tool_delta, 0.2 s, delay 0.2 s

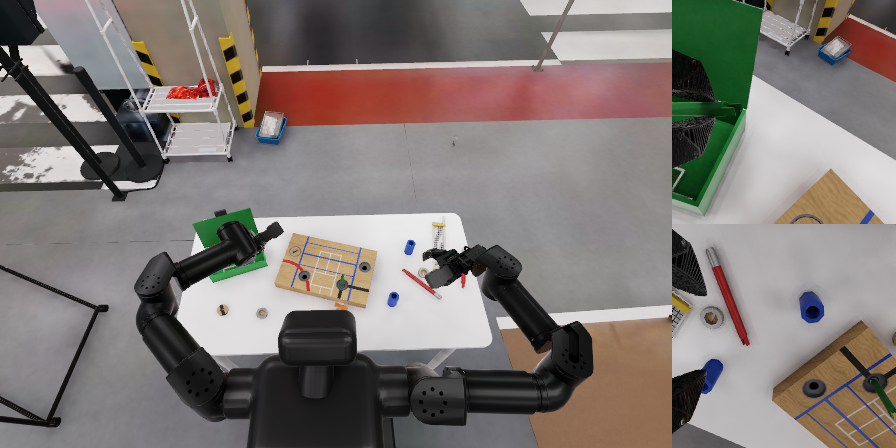R 324 1126 541, -25 92 31, -49 -40 77, 69. L -330 1191 710, -16 76 64, 54 61 -59, 14. Camera 1327, 0 84 55, 100 1 0

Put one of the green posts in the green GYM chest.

R491500494497499504501 L483482530501483513486
